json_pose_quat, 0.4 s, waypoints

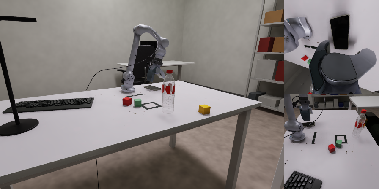R 49 192 75, 1 -34 -94, 6 94 -34, 101. Camera 1114 -517 334, -83 48 -28, 50 87 0
{"arm": {"position": [0.049, 0.192, 0.075], "rotation": [0.009, 0.027, 0.985, -0.171], "gripper": 0.101}}

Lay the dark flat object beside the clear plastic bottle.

{"arm": {"position": [0.033, 0.173, 0.072], "rotation": [0.010, -0.053, 0.977, -0.204], "gripper": 0.102}}
